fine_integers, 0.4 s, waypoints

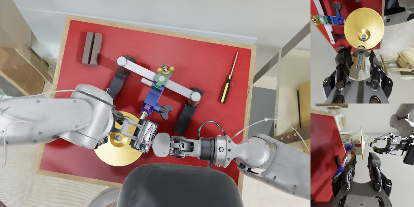R 247 35 214, -6 100 -1, 0 1 100, 35. L 265 156 283, 2 -4 -100, -97 24 -3, 48. Camera 179 26 1255, 16 2 -99, 13 -99 0
24666,3474,21371,577,-22022,-21798,3516,26486,15583,28299,19294,-24707,679,4848

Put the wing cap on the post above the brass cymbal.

24659,3469,21380,577,-22027,-21802,3628,25528,13974,28174,19177,-24821,687,493
